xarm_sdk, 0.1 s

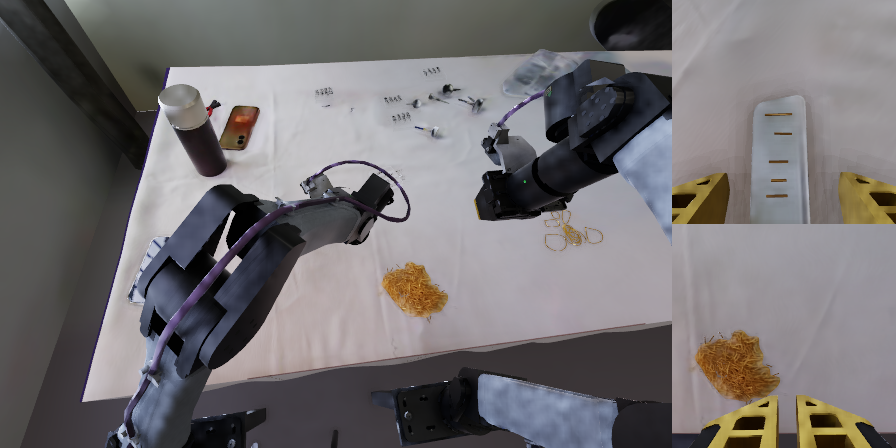R 276 -300 209, 24 0 -97, 0 -100 0, 5. L 408 -24 24, 63 33 -70, 45 -89 -2, 52. Camera 57 3 584, 50 -11 -86, -12 -99 6
right.set_servo_cartesian([276.2, -299.9, 209.1, -179.8, -14.1, 0.2])
right.set_gripper_position(44)
left.set_servo_cartesian([407.7, -24.2, 24.0, -178.5, -45.4, 25.7])
left.set_gripper_position(476)

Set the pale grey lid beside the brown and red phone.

right.set_servo_cartesian([276.2, -299.9, 209.0, -179.8, -14.0, 0.2])
right.set_gripper_position(37)
left.set_servo_cartesian([406.0, -23.0, 16.0, -177.8, -45.0, 25.2])
left.set_gripper_position(475)
